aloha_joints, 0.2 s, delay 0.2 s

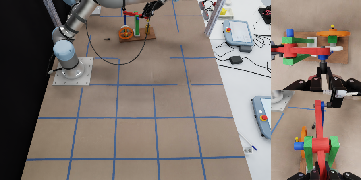R joints 111 -43 47 -48 -80 -172, 484 0 177, -73 -10 -68, -13 99 0, 13. L joints -123 -83 -118 -52 94 -311, 352 15 232, 27 -9 -96, -95 -16 -26, 13. Camera 426 -1138 1018, 0 51 -86, 100 -1 0
[-2.142, -1.456, -2.060, -0.908, 1.645, -5.420, 0.15, 1.935, -0.743, 0.822, -0.842, -1.400, -3.002, 0.14]

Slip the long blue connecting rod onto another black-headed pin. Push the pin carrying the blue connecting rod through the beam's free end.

[-2.139, -1.456, -2.074, -0.870, 1.623, -5.426, 0.00, 1.935, -0.743, 0.822, -0.841, -1.399, -3.002, 0.00]
